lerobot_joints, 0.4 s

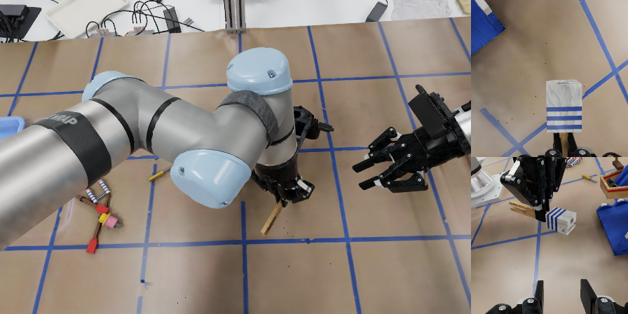R joints 64 -85 116 -82 -53 238, 414 -246 170, -20 76 -63, 96 1 -29, 40. L joints -121 -109 -97 -72 75 4, 378 -87 143, -25 -17 -95, -52 -81 28, 9. Camera 226 -16 698, 41 4 -91, -2 -100 -5
{"right_j1.pos": 64.4, "right_j2.pos": -85.2, "right_j3.pos": 116.0, "right_j4.pos": -82.4, "right_j5.pos": -52.7, "right_j6.pos": 237.6, "right_grip.pos": 46, "left_j1.pos": -120.6, "left_j2.pos": -109.2, "left_j3.pos": -96.8, "left_j4.pos": -71.6, "left_j5.pos": 74.5, "left_j6.pos": 4.0, "left_grip.pos": 10}

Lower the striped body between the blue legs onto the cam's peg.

{"right_j1.pos": 83.6, "right_j2.pos": -86.4, "right_j3.pos": 108.5, "right_j4.pos": -87.1, "right_j5.pos": -46.4, "right_j6.pos": 262.4, "right_grip.pos": 46, "left_j1.pos": -98.6, "left_j2.pos": -98.4, "left_j3.pos": -109.3, "left_j4.pos": -79.2, "left_j5.pos": 55.5, "left_j6.pos": 60.0, "left_grip.pos": 0}
